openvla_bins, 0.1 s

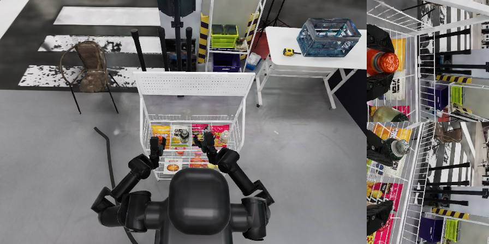R 119 82 1348, -21 -47 86, 97 -22 11, 66. L -162 109 1381, 5 -49 87, 100 4 -3, 34. Camera 1362, -1 -51 -86

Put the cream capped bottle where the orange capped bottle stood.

140 129 126 127 131 134 179 127 127 128 128 127 128 37
